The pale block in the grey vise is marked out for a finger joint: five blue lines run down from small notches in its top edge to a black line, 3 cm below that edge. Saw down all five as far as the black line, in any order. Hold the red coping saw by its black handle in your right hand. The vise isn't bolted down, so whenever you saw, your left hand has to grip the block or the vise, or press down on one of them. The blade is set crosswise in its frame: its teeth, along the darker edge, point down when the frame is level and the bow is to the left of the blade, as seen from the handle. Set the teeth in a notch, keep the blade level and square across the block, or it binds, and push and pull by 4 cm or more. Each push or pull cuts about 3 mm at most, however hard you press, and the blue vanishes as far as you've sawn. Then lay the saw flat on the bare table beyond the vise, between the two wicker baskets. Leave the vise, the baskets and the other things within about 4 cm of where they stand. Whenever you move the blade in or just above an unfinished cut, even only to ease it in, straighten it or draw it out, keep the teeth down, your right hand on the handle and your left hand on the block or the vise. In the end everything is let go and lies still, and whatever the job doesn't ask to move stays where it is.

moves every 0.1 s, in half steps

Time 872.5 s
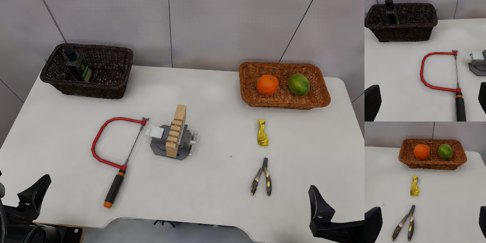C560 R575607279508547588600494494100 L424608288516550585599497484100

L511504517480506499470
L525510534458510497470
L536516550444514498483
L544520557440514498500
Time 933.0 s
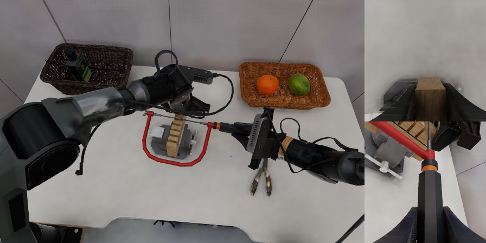C560 R539640329434544560515429569024 L501647350507594534597501478026

R499500492
R499500492
R499500492
R500500496
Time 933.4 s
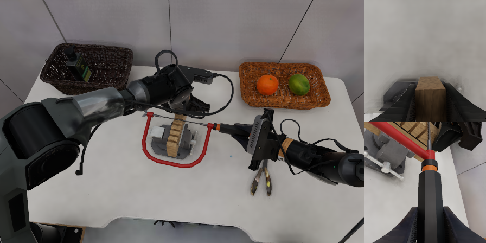C560 R539640328434545560515429569024 L501647350507594534597501478026

hold
hold
hold
L500500500500500500524
L500500500500500500524
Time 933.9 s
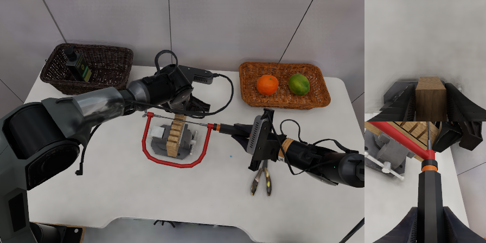C560 R539640328434545560516429569024 L501647350506594534597501478038

L500500500500500500520
hold
hold
hold
hold
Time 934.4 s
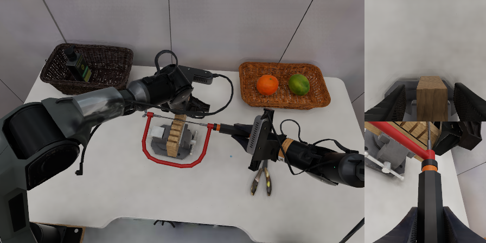C560 R539640328434545560516429569024 L501647350506594533597502478049

L499458492502500500511
L497418480502500500511
L494384470502500500506
L494372466
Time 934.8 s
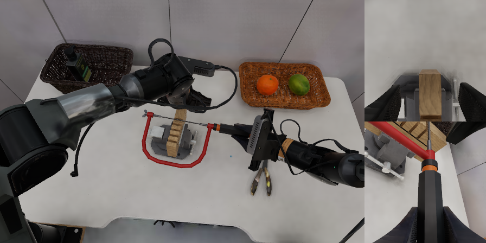C560 R539640328434545560516429569024 L500634347506593535597502477059

R496476524496508498490 L468378468500500496540
R489450547494514498490 L444386472500498494540
R483456593488530501490 L414396474501498490526
R477474624484540501490 L394404477505496490507
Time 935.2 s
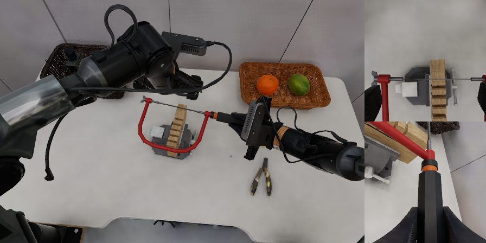C560 R536635337439547564521431570024 L492613344510592538597499477099

R474494642482548501490 L380416470505496490500
R476506648478552502490 L377422461507496487500
R478518644478550502490 L376432449509498487500
R478526638480548501490 L377440441511498487500
